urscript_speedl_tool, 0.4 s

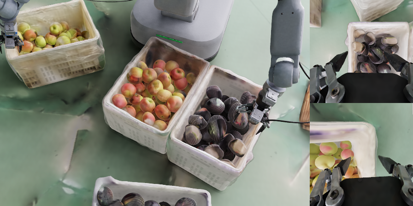R -717 1243 1014, -28 95 -10, -90 -30 -33, 84. L 418 1096 522, -23 93 -28, -86 -6 51, 101. Camera 1496, 3 86 50, 100 -4 0

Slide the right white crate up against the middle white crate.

speedl(in_tool([-0.010, -0.009, 0.005, 0.05, -0.01, 0.00]), a=5) # right
rq_move(46) # right
speedl(in_tool([0.000, 0.000, 0.000, 0.00, 0.00, 0.00]), a=5) # left
rq_move(1) # left
